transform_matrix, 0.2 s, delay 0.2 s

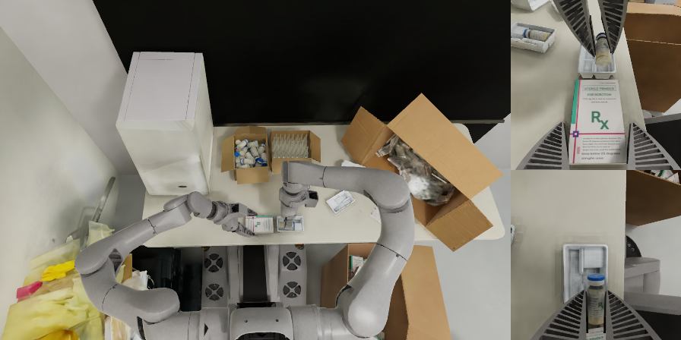R 383 -130 57, -21 0 -98, -98 0 21, 22. L 391 0 24, 0 -64 -77, -100 0 0, 81. Camera -6 22 1335, 44 -2 -90, -2 -100 1
right matrix: 0.000 -0.978 -0.208 0.383 -1.000 0.000 0.001 -0.130 -0.001 0.208 -0.978 0.057; gripper: 0.022
left matrix: -0.002 -1.000 0.003 0.391 -0.768 0.000 -0.640 0.000 0.640 -0.004 -0.768 0.024; gripper: 0.081

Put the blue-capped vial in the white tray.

right matrix: 0.001 -0.978 -0.208 0.384 -1.000 -0.001 0.001 -0.131 -0.001 0.208 -0.978 0.042; gripper: 0.019
left matrix: -0.004 -1.000 0.003 0.391 -0.769 0.001 -0.640 0.000 0.640 -0.005 -0.769 0.024; gripper: 0.077
